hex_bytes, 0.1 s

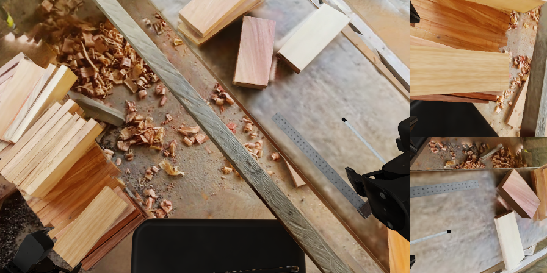R 307 714 124, -28 82 50, 87 0 49, 105. L -332 949 -59, 32 86 39, 77 0 -64, 105. Camera 1119, 0 98 22, 100 0 0

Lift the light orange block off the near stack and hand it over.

8008008008008008000008037FD87F8037FE818000
